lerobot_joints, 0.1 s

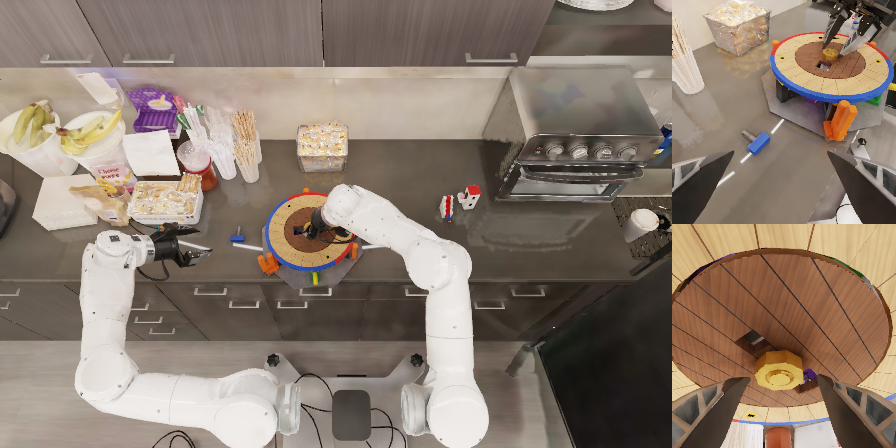R joints -155 90 134 -62 -62 -33 -20, 556 116 106, 25 45 -86, -86 51 2, 53. L joints -45 -8 52 -70 -63 10 -69, 467 423 174, 49 -62 -61, -79 -62 0, 77. Camera -111 26 1234, 51 1 -86, 1 -100 -1
{"right_j1.pos": -155.2, "right_j2.pos": 90.3, "right_j3.pos": 134.1, "right_j4.pos": -62.5, "right_j5.pos": -61.9, "right_j6.pos": -33.3, "right_j7.pos": -19.9, "right_grip.pos": 68, "left_j1.pos": -45.2, "left_j2.pos": -7.6, "left_j3.pos": 52.1, "left_j4.pos": -70.3, "left_j5.pos": -62.8, "left_j6.pos": 10.2, "left_j7.pos": -68.7, "left_grip.pos": 100}

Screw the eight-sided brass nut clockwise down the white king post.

{"right_j1.pos": -157.2, "right_j2.pos": 92.1, "right_j3.pos": 131.4, "right_j4.pos": -55.6, "right_j5.pos": -71.6, "right_j6.pos": -29.7, "right_j7.pos": -34.2, "right_grip.pos": 68, "left_j1.pos": -45.2, "left_j2.pos": -7.6, "left_j3.pos": 52.1, "left_j4.pos": -70.3, "left_j5.pos": -62.8, "left_j6.pos": 10.2, "left_j7.pos": -68.7, "left_grip.pos": 100}
